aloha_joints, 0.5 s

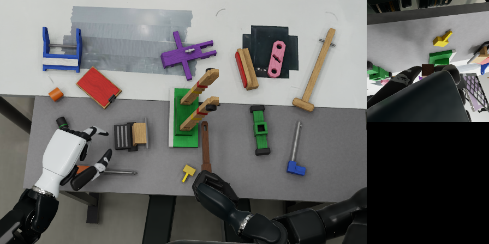R joints -44 -33 93 -42 -120 -1 53, 296 -24 63, 72 16 -67, -4 98 20, 19, tips -12 75 196, -5 113 194, -15 81 136, -37 91 130, -58 103 126. L joints -1 56 -29 -29 12 12 19, 356 205 120, 33 -89 -32, 88 17 43, 30, tips 17 57 192, 26 140 188, 33 95 136, 54 101 128, 77 112 122. Camera 129 26 1140, 26 1 -96, 3 -100 0
[-0.013, 0.985, -0.500, -0.510, 0.217, 0.217, 0.324, 0.31, 0.017, 0.057, 0.192, 0.026, 0.140, 0.188, 0.033, 0.095, 0.136, 0.054, 0.101, 0.128, 0.077, 0.112, 0.122, -0.772, -0.582, 1.616, -0.740, -2.088, -0.023, 0.930, 0.20, -0.012, 0.075, 0.196, -0.005, 0.113, 0.194, -0.015, 0.081, 0.136, -0.037, 0.091, 0.130, -0.058, 0.103, 0.126]

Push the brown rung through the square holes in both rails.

[-0.013, 0.985, -0.500, -0.510, 0.217, 0.216, 0.324, 0.38, 0.017, 0.057, 0.192, 0.026, 0.139, 0.187, 0.033, 0.095, 0.136, 0.054, 0.101, 0.128, 0.077, 0.112, 0.122, -0.658, -0.411, 1.579, -0.662, -2.157, -0.051, 0.967, 0.00, -0.012, 0.075, 0.196, -0.005, 0.113, 0.194, -0.015, 0.081, 0.136, -0.037, 0.091, 0.130, -0.058, 0.103, 0.126]
